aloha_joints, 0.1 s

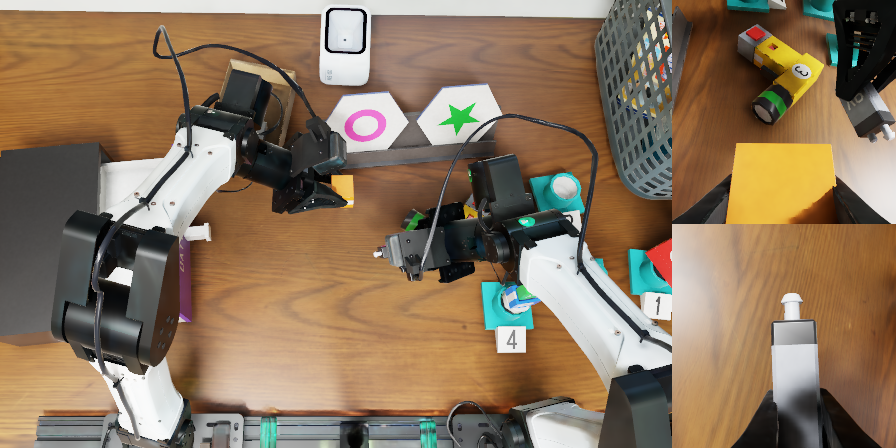R joints 13 84 47 -31 -34 -88, 270 -86 103, 16 61 -77, 91 21 36, 18. L joints -15 111 79 -46 57 63, 341 19 142, -10 -83 -54, -98 0 19, 39. Camera 26 34 900, 33 -2 -94, 0 -100 2
[-0.255, 1.941, 1.372, -0.795, 0.993, 1.094, 0.39, 0.232, 1.467, 0.815, -0.545, -0.598, -1.541, 0.19]

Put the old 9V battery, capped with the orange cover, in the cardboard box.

[-0.253, 1.906, 1.446, -0.778, 1.005, 0.832, 0.00, 0.167, 1.520, 0.912, -0.489, -0.690, -1.666, 0.00]
